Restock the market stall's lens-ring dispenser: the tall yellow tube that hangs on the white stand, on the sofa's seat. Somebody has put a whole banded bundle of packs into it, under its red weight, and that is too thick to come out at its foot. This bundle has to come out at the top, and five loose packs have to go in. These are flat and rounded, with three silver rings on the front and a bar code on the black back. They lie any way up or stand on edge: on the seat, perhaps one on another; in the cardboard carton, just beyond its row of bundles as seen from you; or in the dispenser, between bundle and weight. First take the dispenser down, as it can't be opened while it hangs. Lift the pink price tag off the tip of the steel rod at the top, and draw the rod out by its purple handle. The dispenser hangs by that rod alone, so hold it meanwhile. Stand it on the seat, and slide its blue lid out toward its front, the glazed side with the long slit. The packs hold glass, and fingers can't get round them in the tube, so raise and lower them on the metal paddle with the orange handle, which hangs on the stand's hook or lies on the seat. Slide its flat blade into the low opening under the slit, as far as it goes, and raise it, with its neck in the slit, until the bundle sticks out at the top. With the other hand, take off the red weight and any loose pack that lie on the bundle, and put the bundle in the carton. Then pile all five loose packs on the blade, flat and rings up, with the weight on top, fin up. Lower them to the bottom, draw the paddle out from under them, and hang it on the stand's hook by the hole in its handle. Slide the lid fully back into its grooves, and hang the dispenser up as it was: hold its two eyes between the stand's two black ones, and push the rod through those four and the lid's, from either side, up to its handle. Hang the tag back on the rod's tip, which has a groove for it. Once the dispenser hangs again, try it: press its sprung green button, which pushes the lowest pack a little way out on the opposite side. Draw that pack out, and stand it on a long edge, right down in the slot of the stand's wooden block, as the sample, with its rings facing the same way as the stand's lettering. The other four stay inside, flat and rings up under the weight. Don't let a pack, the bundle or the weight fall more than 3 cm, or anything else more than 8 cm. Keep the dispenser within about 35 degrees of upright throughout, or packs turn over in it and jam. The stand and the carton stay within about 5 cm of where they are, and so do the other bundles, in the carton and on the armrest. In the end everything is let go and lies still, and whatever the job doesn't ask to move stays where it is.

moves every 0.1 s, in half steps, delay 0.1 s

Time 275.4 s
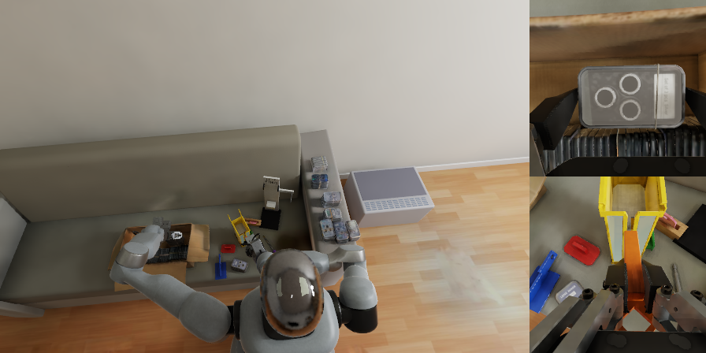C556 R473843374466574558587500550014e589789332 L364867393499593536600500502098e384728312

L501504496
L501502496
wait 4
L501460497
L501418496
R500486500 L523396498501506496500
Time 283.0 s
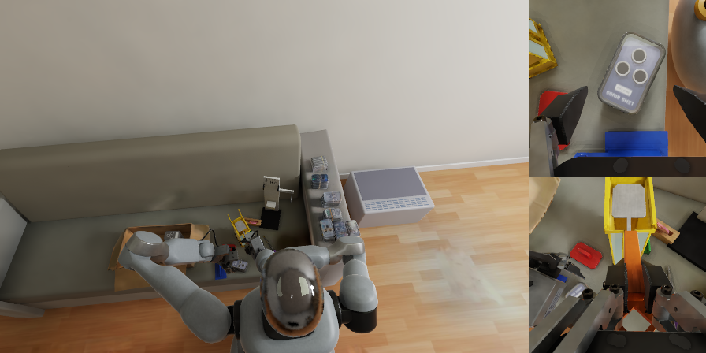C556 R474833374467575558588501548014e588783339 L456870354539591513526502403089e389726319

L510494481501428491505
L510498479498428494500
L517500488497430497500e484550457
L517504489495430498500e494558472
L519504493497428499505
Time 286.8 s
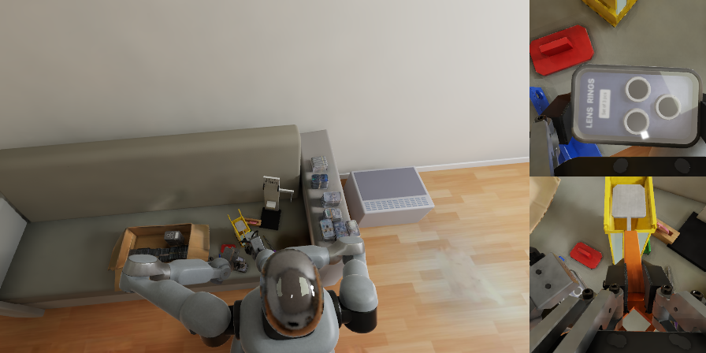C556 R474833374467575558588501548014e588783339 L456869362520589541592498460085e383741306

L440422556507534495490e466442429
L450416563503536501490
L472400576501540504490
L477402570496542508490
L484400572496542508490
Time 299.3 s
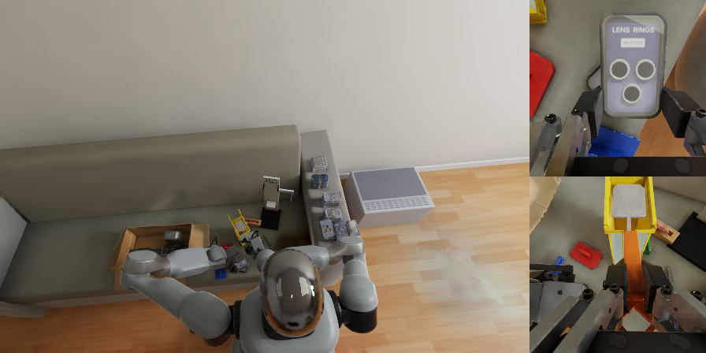C556 R474833374467575558588501548014e588783339 L456877352523597509538500408052e386741313

L490506512501558502490
L490504512501558502490
L490504512501558502490
L490504514501558502490
L490504514501558502490
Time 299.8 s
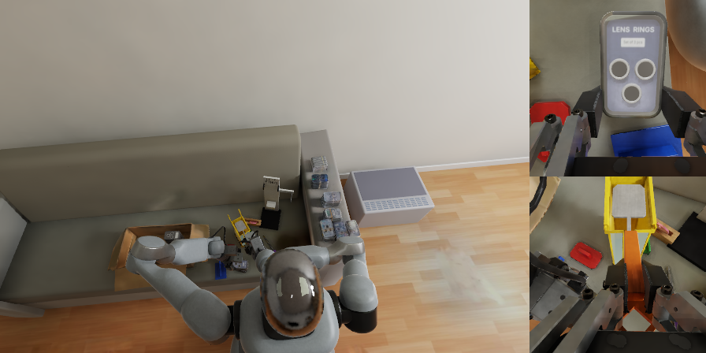C556 R474833374467575558588501548014e588783339 L456878355525597496484500401052e392735323

L491508510501532502490
L491512505499508503490
L494512496
L496506495e499508496
L496504495500500500520
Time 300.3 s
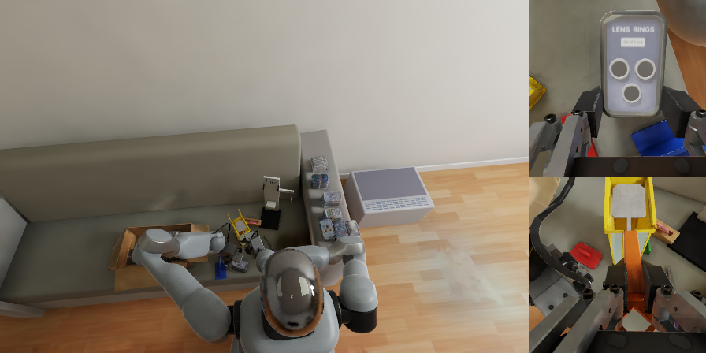C556 R474833374467575558588501548014e588783339 L455879356524597493470500405052e395734328

L497504499500500500520
L499504498500500500517
L499502498501500502505
hold
hold
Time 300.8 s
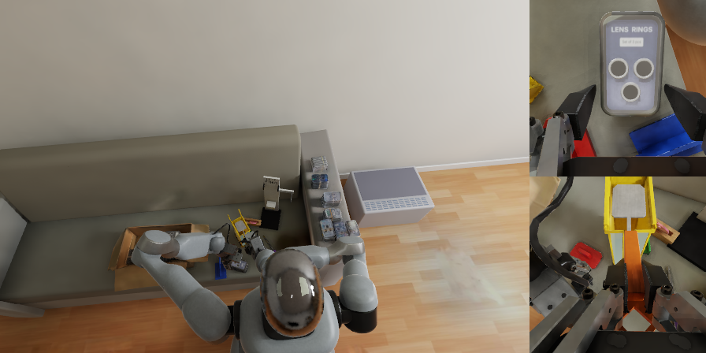C556 R474833374467575558588501548014e588783339 L455879356523597493470500405070e395735327

hold
L515508495
L528514490
L536516487
L535516490
L535516490
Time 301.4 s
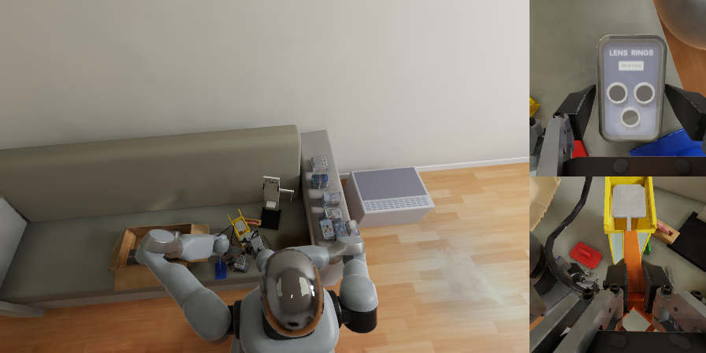C556 R474833374467575558588501548014e588783339 L461882354523597493470501405070e397738329

L534516488
L521508492
L508502497
L501500502500500500474
L500500500500500500474
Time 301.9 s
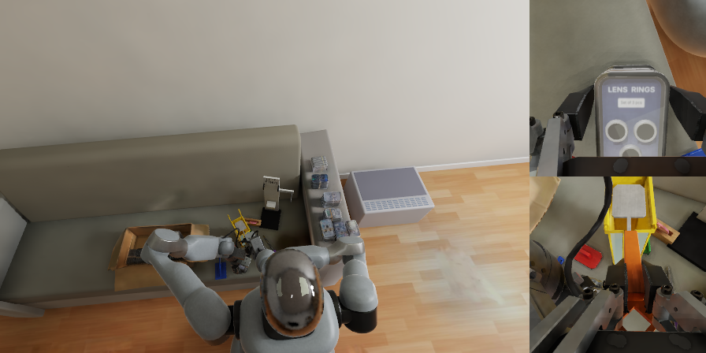C556 R474833374467575558588501548014e588783339 L465884353523597493470501405062e400740331

L498500501500500500483
L498500501500500500493
L498500501500500500493
L498500501500500500493
L498500501500500500517
L498500501500500500517
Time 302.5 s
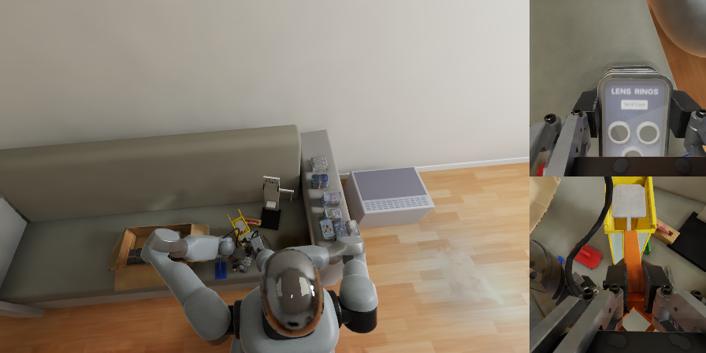C556 R474833374467575558588501548014e588783340 L465884353523597493469501405055e400740331

L498500501500500500513
hold
hold
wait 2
L481500507
L460500512
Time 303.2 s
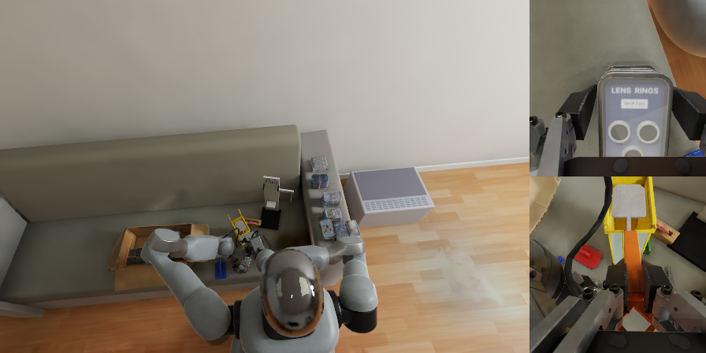C556 R474833374467575558588501548014e588783340 L465884353524597493469500405068e399740331

L447500519
L449500518
L470500511
L489500504e493504492
L502500499500500500476e495506493
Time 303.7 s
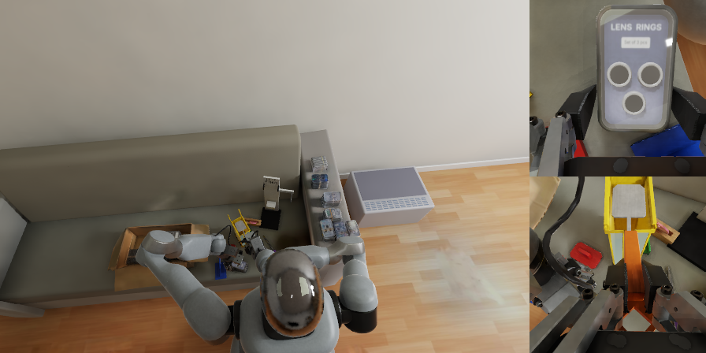C556 R474833374467575558588501548014e588783340 L455884356523597493469501405068e397738328

L504500499500498500476
L502500499498500501484
L502500499500500500493
L502500499500500500493
L502500499500500500493
